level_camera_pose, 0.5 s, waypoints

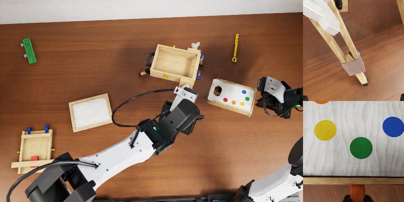R 360 778 298, -55 82 16, 35 5 94, 9. L 107 771 274, 37 70 61, 90 -10 -43, 62. Camera 896, 0 93 37, 100 0 0
R590694324445582516535505594009 L527693318537570561590490457062

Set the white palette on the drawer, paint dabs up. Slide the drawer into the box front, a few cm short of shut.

R586686339439577517525498597000 L527692321532548582592503462064
